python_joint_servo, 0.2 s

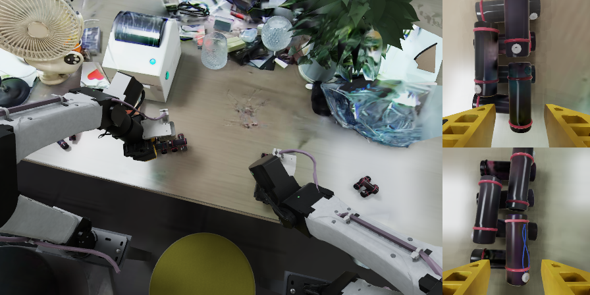R joints 47 84 37 -22 21 40, 240 -128 39, 49 1 -87, 4 -100 1, 39. L joints -8 90 48 -38 17 56, 275 214 40, 13 -31 -94, -91 -42 1, 38. Camera 7 1 713, 42 3 -91, 20 -98 6
right.servo_j([0.813, 1.463, 0.652, -0.387, 0.362, 0.705])
right.gripper.move(0.039)
left.servo_j([-0.144, 1.573, 0.836, -0.660, 0.294, 0.973])
left.gripper.move(0.038)

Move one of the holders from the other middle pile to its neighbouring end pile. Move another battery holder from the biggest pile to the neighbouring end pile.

right.servo_j([0.807, 1.478, 0.643, -0.366, 0.353, 0.686])
right.gripper.move(0.038)
left.servo_j([-0.141, 1.583, 0.824, -0.643, 0.294, 0.979])
